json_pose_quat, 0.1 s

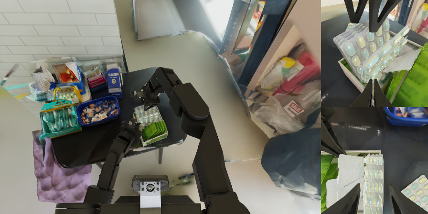R 533 47 116, -21 39 -90, 93 35 -7, 42. L 447 76 70, 78 -42 -46, -47 -88 0, 3. Camera 6 -12 1155, 45 -2 -89, 0 -100 2
{"right": {"position": [0.533, 0.047, 0.116], "rotation": [0.204, -0.562, -0.795, -0.100], "gripper": 0.042}, "left": {"position": [0.447, 0.076, 0.070], "rotation": [0.127, 0.830, -0.206, 0.502], "gripper": 0.003}}

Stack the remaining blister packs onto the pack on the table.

{"right": {"position": [0.530, 0.046, 0.103], "rotation": [0.204, -0.564, -0.794, -0.096], "gripper": 0.043}, "left": {"position": [0.446, 0.077, 0.066], "rotation": [0.126, 0.836, -0.210, 0.491]}}
